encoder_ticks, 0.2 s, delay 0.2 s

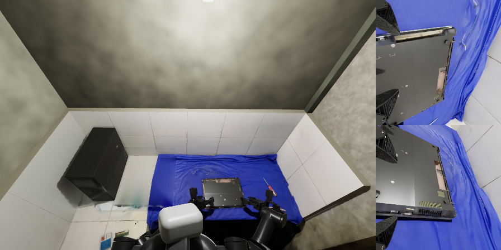R joints -10 -25 -36 -71 11 45 82, 422 -478 71, 61 55 -58, 24 -82 -53, 92. L joints -11 1 -44 -89 53 28 29, 425 -197 70, 59 -57 -58, -26 -81 53, 92. Camera -45 -29 1367, 70 0 -72, 1 -100 1
1937,1762,1636,1237,2175,2560,2982,92,1923,2054,1546,1031,2652,2365,2375,92

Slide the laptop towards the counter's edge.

1898,1793,1637,1298,2176,2524,2913,92,1860,2045,1514,1156,2673,2299,2326,92
